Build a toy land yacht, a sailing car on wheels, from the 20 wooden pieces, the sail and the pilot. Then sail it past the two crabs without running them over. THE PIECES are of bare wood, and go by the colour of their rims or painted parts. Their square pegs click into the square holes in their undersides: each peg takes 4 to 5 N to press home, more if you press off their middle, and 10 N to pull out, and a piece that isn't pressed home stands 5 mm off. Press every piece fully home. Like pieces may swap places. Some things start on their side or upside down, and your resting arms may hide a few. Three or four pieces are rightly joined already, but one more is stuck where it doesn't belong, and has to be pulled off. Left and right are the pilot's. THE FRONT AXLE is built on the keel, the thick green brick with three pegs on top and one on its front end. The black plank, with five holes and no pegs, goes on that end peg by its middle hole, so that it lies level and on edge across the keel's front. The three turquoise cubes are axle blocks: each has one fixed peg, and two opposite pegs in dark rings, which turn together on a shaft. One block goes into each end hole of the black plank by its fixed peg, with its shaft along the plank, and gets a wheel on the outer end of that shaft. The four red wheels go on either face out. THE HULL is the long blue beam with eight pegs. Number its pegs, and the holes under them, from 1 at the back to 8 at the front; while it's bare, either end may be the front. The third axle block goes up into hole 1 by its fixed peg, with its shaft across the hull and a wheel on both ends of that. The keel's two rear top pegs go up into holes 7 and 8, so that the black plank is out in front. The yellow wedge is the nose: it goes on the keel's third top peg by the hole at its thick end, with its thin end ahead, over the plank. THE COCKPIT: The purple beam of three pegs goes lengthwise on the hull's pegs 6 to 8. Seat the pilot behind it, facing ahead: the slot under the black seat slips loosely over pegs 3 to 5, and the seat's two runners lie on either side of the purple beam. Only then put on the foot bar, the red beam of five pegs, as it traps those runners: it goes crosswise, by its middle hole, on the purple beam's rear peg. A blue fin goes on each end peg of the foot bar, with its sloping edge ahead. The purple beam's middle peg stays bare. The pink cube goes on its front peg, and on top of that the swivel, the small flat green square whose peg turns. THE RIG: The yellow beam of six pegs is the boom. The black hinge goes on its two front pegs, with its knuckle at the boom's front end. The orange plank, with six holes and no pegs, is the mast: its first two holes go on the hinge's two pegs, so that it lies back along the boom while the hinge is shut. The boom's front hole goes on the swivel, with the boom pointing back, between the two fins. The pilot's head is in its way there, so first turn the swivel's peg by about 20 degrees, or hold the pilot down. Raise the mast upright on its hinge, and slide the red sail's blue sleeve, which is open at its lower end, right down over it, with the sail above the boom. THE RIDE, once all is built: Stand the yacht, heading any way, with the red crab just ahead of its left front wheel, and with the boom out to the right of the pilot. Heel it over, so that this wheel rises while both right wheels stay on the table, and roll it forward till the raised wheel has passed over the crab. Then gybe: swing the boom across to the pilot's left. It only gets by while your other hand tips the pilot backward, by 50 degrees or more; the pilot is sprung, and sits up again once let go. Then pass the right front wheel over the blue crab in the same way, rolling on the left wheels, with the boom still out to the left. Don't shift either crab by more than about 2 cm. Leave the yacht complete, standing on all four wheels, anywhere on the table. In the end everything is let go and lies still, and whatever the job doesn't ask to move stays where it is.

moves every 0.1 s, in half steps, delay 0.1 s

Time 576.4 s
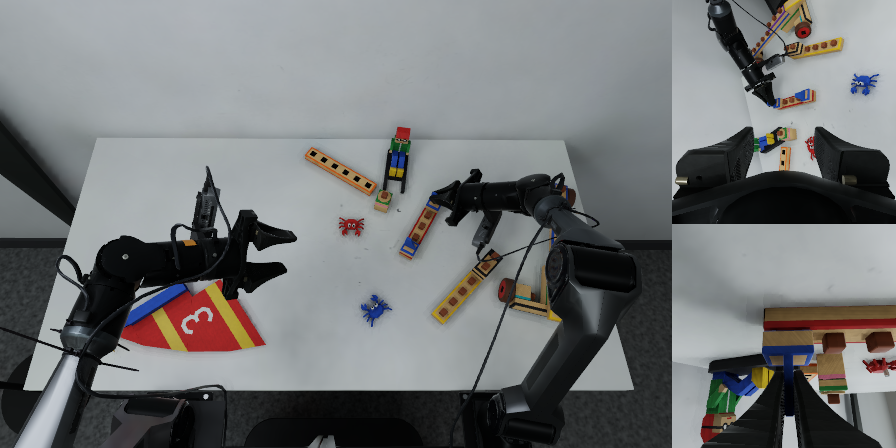C565 R560707364440572536447499415005 L479650306580551531474576441052

R507574462483498492496
R506580455485498491496
R509578456484498494496
R507576457482498499496
R508576459478498499496
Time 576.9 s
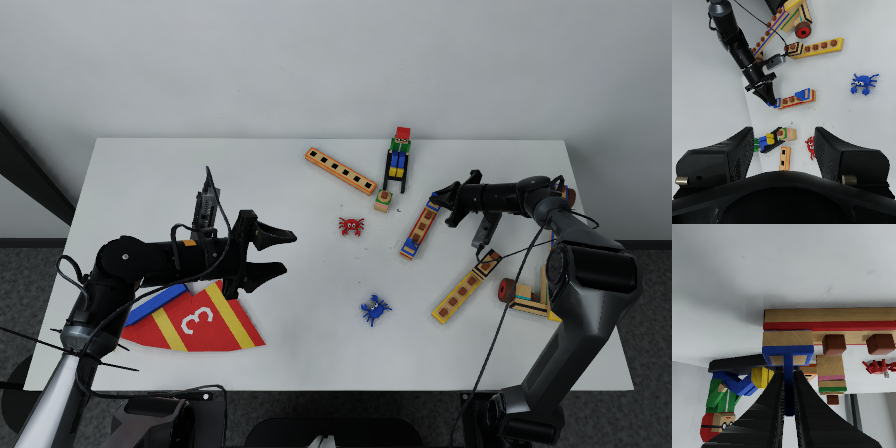C565 R560707364440571537447500415005 L479650306580551531474576441052

R509576461472498497496
R507578462473498493496
R507578462474496490496
R509576461479498492496
R508576459482498495496
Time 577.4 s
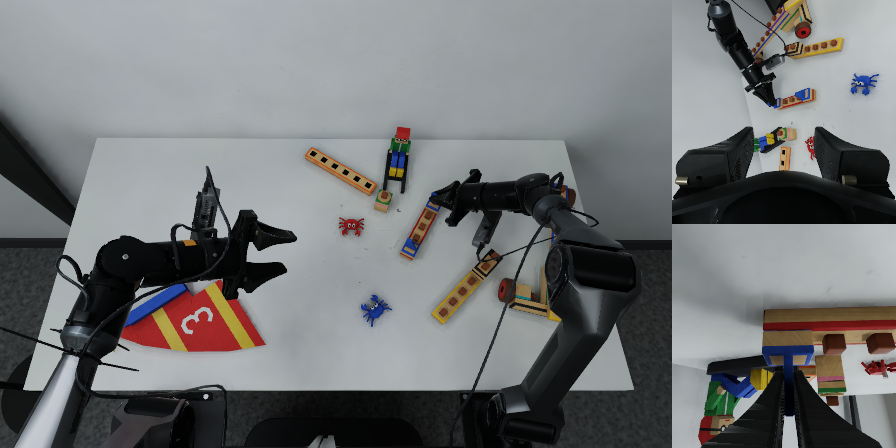C565 R559707364441572535448499415005 L479650306580551531474576441052

R507548477490500498496
R505518496496502502496
R502504504499502503496
R502494508503504503496
R502498505
R502500504
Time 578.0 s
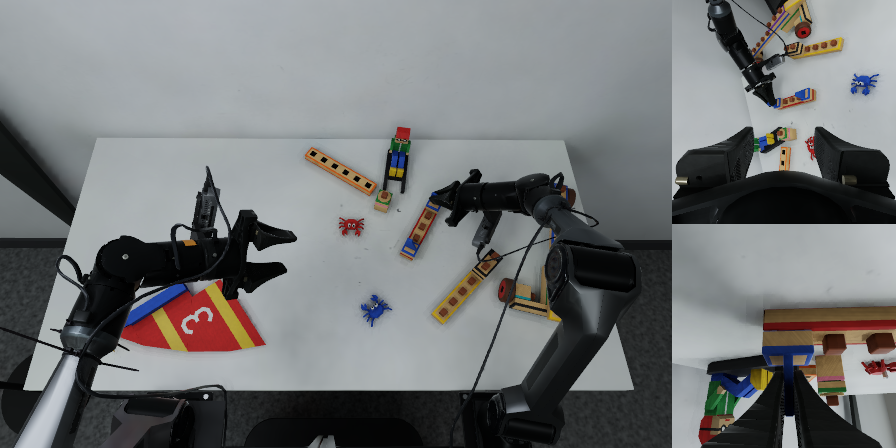C565 R559707364441572536448499415005 L479650306580551531474576441052

R502500504
R502500505
R502500505
R502500504
R502500504
R502500505
R502500504
R502500504
R502500504
R502500505
R502500505
R503500503
R503500503
R504500505
R504500505
R504500505
R504500505
R503500503
R503500503
R502500504
R502502504
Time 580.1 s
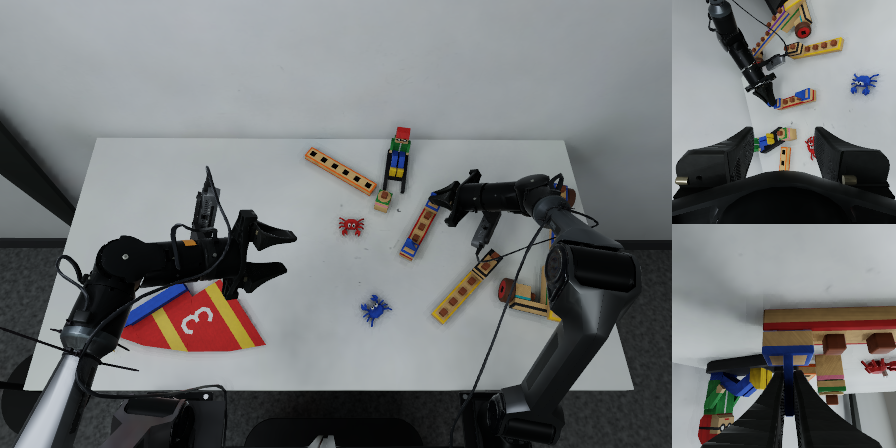C565 R559707364440572536448499415005 L479650306580551531474576441052

R503500503
R504500505
R503500503
R503500503
R501490506503502501496
R498478510505502502496
R498480510
R500482509
R500484509505500502514
R500484509504500500513
R502484508504500500509
